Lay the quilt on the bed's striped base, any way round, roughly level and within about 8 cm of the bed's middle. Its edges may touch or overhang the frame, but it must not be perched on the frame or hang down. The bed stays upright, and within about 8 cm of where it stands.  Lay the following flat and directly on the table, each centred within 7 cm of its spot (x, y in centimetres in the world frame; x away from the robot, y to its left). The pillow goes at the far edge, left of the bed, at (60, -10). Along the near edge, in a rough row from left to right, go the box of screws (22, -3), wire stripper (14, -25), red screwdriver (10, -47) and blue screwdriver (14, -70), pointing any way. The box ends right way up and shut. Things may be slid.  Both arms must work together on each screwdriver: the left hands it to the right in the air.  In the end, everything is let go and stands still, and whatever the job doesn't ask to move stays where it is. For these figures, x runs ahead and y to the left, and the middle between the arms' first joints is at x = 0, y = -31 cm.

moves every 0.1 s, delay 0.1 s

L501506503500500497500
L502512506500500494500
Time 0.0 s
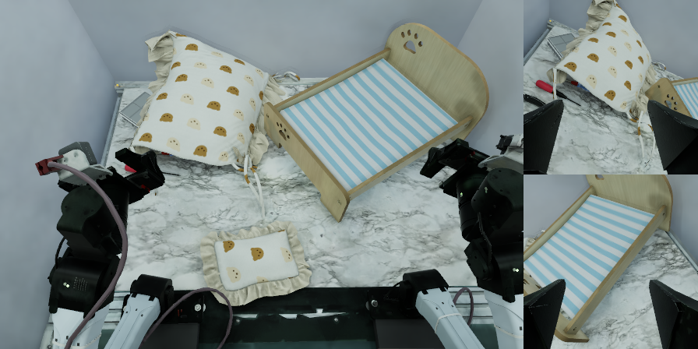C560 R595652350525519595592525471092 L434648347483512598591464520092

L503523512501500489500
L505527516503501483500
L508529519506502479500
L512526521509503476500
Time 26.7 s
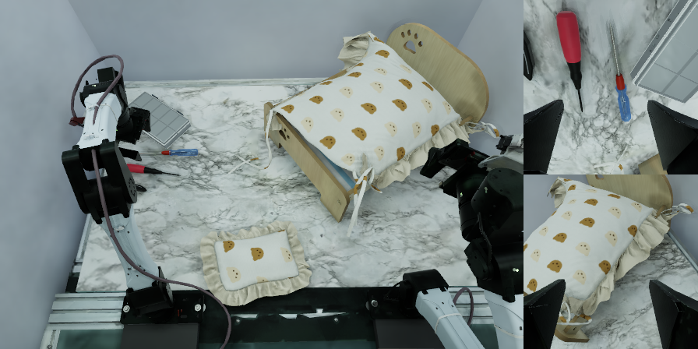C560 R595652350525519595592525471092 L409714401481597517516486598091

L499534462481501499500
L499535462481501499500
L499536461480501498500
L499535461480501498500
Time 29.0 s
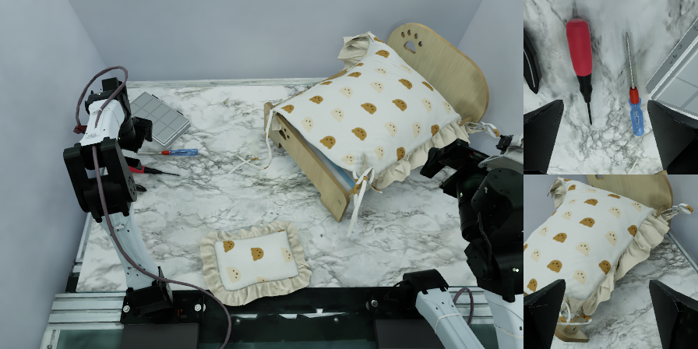C560 R595652350525519595592525471092 L409723397480597511517492598091

L502504481492500499500
L502500487494500499500
L502498489495500499500
L502497490496500499500
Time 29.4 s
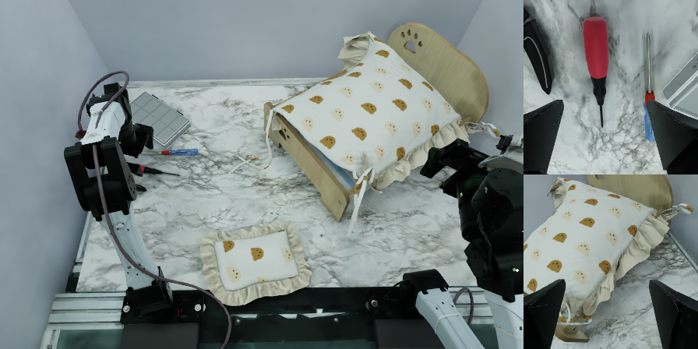C560 R595652350525519595592525471092 L409725394481598505517498599091

L502498491496500499500
L501497492497500499500
L501497492497500499500
L501500492497500499460
L501503493496500498460
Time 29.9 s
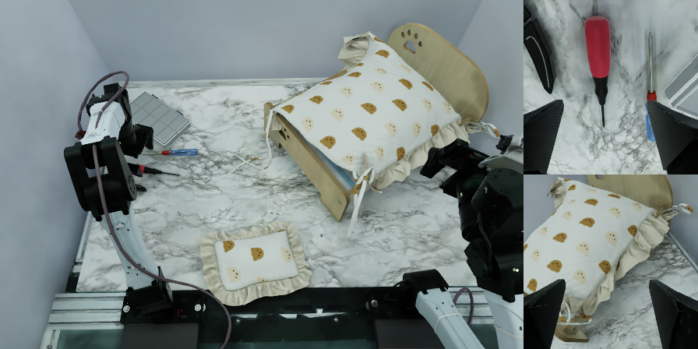C560 R595652350525519595592525471092 L409725394481598505517498599086

L501506493496500498469
L500509493496499498500
L500510494497499497500
L500509495498499497500
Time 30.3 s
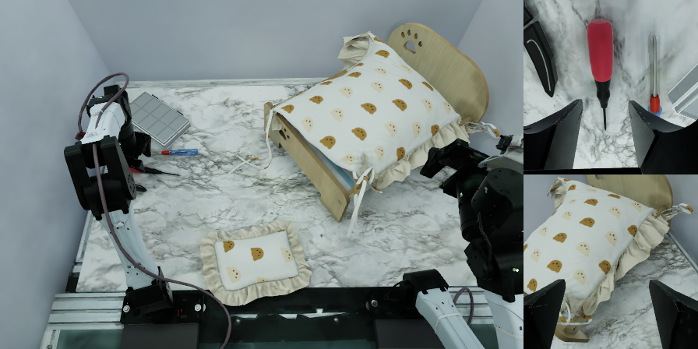C560 R595652350525519595592525471092 L408727393481598503517500599050

L501509496498500497500
L502510497498500496500
L503510498498500496500
L504510497498500496500
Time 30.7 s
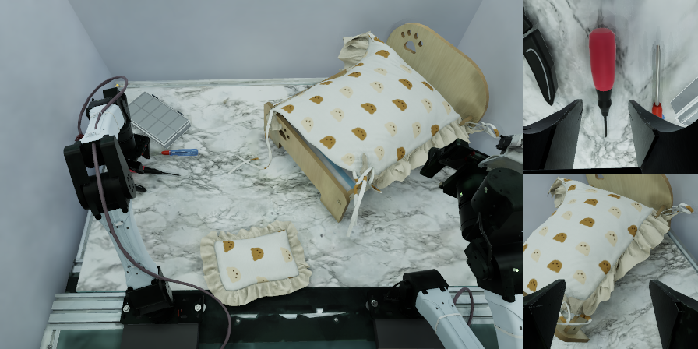C560 R595652350525519595592525471092 L407730393482598503516500599050

L503510497498500496500
L504509497499500495500
L503509497499500495500
L504510496499500495500
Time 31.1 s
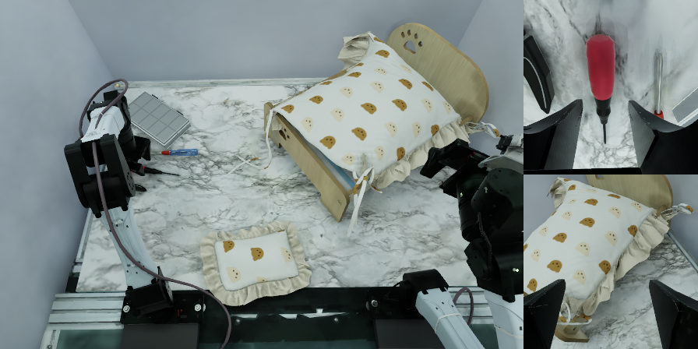C560 R595652350525519595592525471092 L406733393483599502516500599050

L505510496498500496500
L506510496498500497500
L506510497498500497500
L506510497499500497500
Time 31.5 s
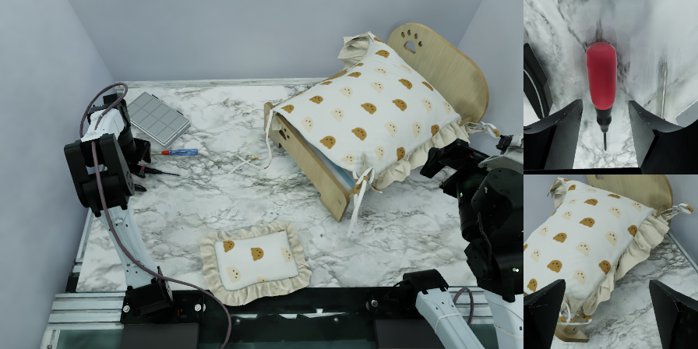C560 R595652350525519595592525471092 L406736393484599502516501599050

L506510497499500497500
L506510497499500497500
L506510497499500497500
L500500500500500500500
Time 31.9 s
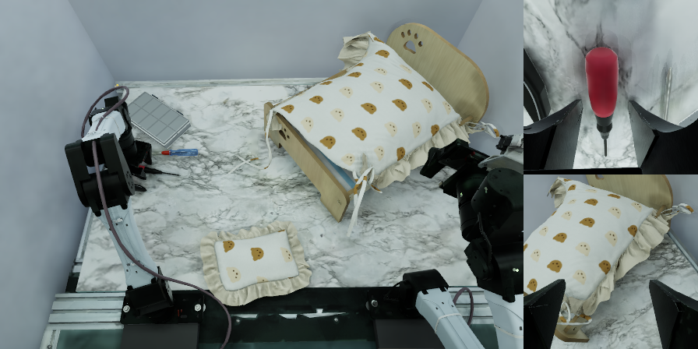C560 R595652350525519595592525471092 L406738393484599502516500599050

hold
L500499500
L500498499
L500497499
L500496499
L500495499
L500495499
R495500501499498502460 L500495499500500500460
R491501503498495503460 L500495499500500500460
R482501506496490507466 L500496499500500500461
R473502509494486510493 L501496498499500500480
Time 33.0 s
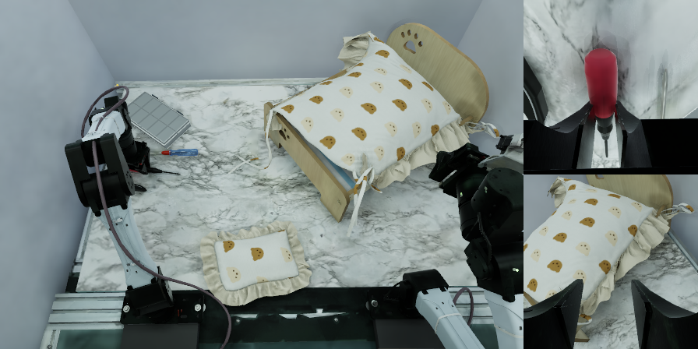C560 R595652351523520595592526472052 L406738394484599503516499599020

R465501511492481513500 L501495498499500500481
R459502511492478515500 L501495497499500500481
R456502510491477516500 L501487497
R453502508491476517500 L501478497
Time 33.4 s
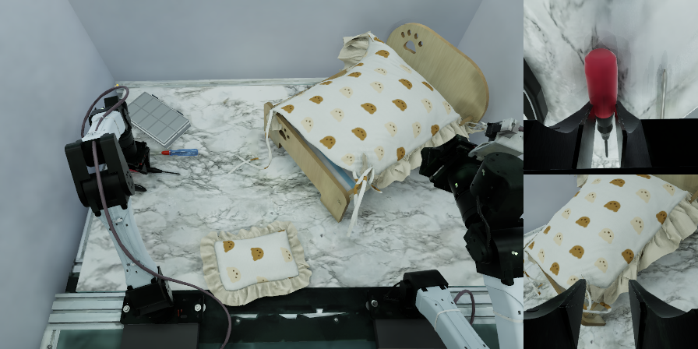C560 R585654355503530595593534487047 L406738394484599503516499599020

R455500506491476517500 L504464497500500499490
R458498505492478517500 L506449497501501499490
R466497503494482514500 L506445499
R468495501495483513500 L517441496506505496490
